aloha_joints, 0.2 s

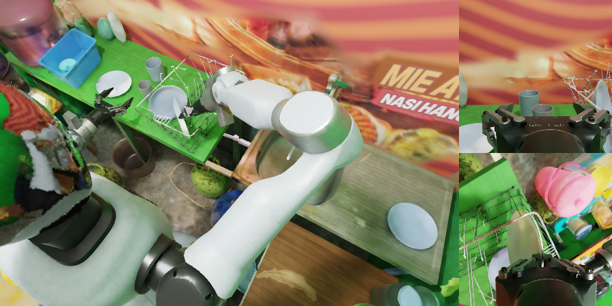R joints -130 -78 80 91 -55 27 23, 425 154 462, -13 66 -74, -85 31 42, 5. L joints 101 -81 -71 -117 -25 7 28, 429 444 433, 100 0 -5, 0 -100 0, 102. Camera 28 -276 1224, 41 24 -88, 49 -87 0
[1.765, -1.419, -1.239, -2.038, -0.431, 0.129, 0.496, 1.00, -2.277, -1.361, 1.395, 1.592, -0.963, 0.473, 0.409, 0.05]

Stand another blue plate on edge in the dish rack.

[1.765, -1.419, -1.239, -2.038, -0.431, 0.129, 0.496, 1.00, -2.301, -1.365, 1.406, 1.601, -0.979, 0.470, 0.364, 0.00]
